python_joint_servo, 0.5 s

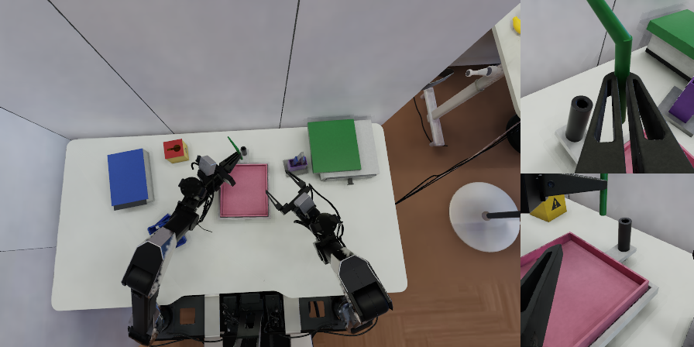R joints 21 113 -36 -79 20 1, 420 -113 157, 76 65 0, 65 -76 -1, 84. L joints -27 131 -79 -50 -18 -12, 516 12 143, 70 -71 -7, -68 -69 25, 8. Camera 286 -58 960, 20 0 -98, -5 -100 -1
right.servo_j([0.359, 1.966, -0.626, -1.374, 0.352, 0.015])
right.gripper.move(0.084)
left.servo_j([-0.471, 2.284, -1.382, -0.866, -0.314, -0.211])
left.gripper.move(0.008)

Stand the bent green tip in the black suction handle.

right.gripper.move(0.085)
left.servo_j([-0.403, 2.434, -1.634, -0.811, -0.555, -0.043])
left.gripper.move(0.000)
